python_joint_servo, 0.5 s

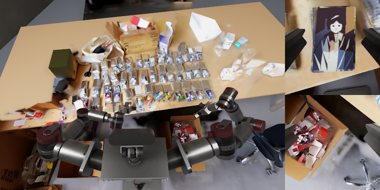R joints 136 -27 -87 -122 84 129 12, 321 -458 145, 31 3 -95, 62 -76 18, 83. L joints 31 91 -4 -90 -23 94 -96, 427 90 28, 56 -9 -82, -14 -99 1, 71. Camera -142 -46 1216, 50 1 -87, -1 -100 -2
right.servo_j([2.366, -0.477, -1.514, -2.135, 1.471, 2.253, 0.216])
right.gripper.move(0.083)
left.servo_j([0.538, 1.593, -0.077, -1.579, -0.408, 1.639, -1.672])
left.gripper.move(0.071)

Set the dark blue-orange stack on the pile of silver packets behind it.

left.servo_j([0.548, 1.589, -0.069, -1.573, -0.395, 1.627, -1.675])
left.gripper.move(0.000)
